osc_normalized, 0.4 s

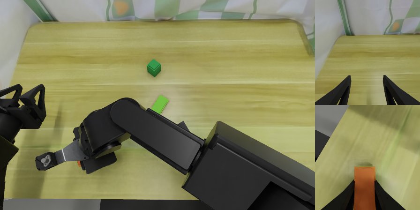R 299 188 32, -24 48 -85, 89 46 1, 29. L 443 316 123, 93 3 -37, 3 -100 -1, 52. Camera 290 3 473, 32 2 -95, 3 -100 -1

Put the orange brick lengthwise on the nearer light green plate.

[0.007, 0.000, 0.005, 0.000, 0.000, 0.000, 0.65, 0.000, 0.000, 0.000, 0.000, 0.000, 0.000, -0.04]
